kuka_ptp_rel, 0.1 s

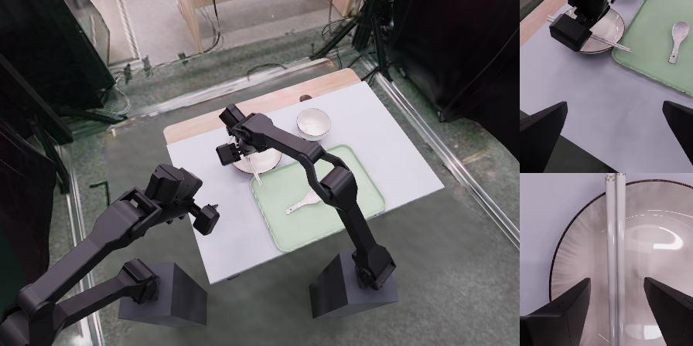R joints 41 133 111 -49 7 19, 408 22 59, 33 11 -94, 36 -93 1, 46. L joints -42 49 46 -44 0 0, 190 136 197, 50 -46 -73, -67 -74 1, 86. Camera -145 6 939, 47 -3 -88, -6 -100 0

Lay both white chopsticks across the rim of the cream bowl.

R: PTP_REL {A1 -0.01, A2 0.01, A3 0.06, A4 -0.06, A5 0.01, A6 0.05}
R: GRIP(43.2)
L: GRIP(85.8)
